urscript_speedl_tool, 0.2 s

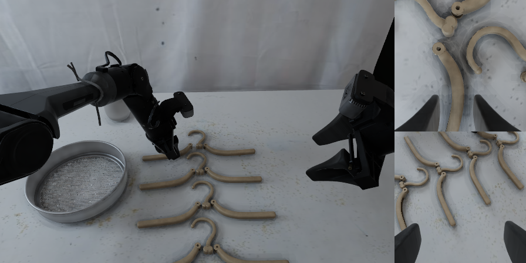R 193 301 303, -58 75 30, 41 -5 91, 78. L -64 458 480, 31 94 12, 37 0 -93, 29. Camera 485, 0 64 77, 100 1 0

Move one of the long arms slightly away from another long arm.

speedl(in_tool([0.000, 0.000, 0.000, 0.00, 0.00, 0.00]), a=5) # right
rq_move(50) # right
speedl(in_tool([-0.003, 0.003, 0.028, 0.00, 0.00, 0.00]), a=5) # left
rq_move(181) # left
